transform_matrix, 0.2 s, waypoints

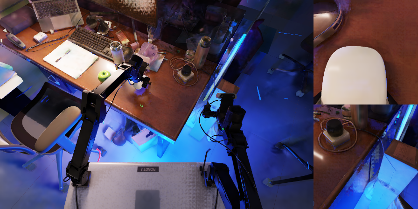R 302 -321 170, 90 -1 -44, -2 -100 0, 86. L 536 51 34, 41 -22 -89, -50 -87 -1, 59. Camera -111 -26 872, 50 -2 -87, 0 -100 2
right matrix: 0.441 -0.017 0.897 0.302 -0.008 -1.000 -0.015 -0.321 0.897 -0.001 -0.441 0.170; gripper: 0.086
left matrix: 0.766 -0.497 0.408 0.536 -0.444 -0.868 -0.224 0.051 0.465 -0.010 -0.885 0.034; gripper: 0.059

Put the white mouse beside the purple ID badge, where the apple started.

right matrix: 0.441 -0.017 0.897 0.302 -0.008 -1.000 -0.015 -0.321 0.898 0.000 -0.441 0.170
left matrix: 0.756 -0.508 0.413 0.540 -0.448 -0.861 -0.240 0.053 0.477 -0.003 -0.879 0.016; gripper: 0.044
